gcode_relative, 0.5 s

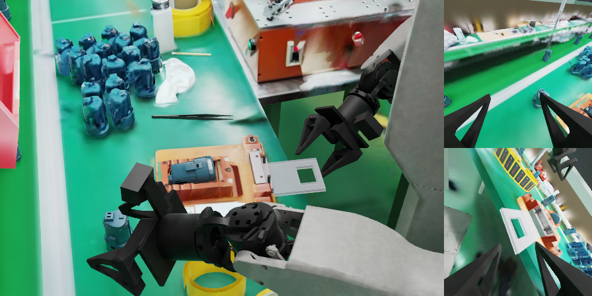R 248 -119 14, 41 83 -38, 74 -6 67, 59. L 447 238 143, 93 -1 -37, -1 -100 0, 89. Camera 149 657 755, 24 -69 -68, -94 -33 0

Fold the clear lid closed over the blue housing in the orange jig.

T1 G91 G1 X4.8 Y11.8 Z48.4 A8.2 B15.2 C-1.0 S53.1
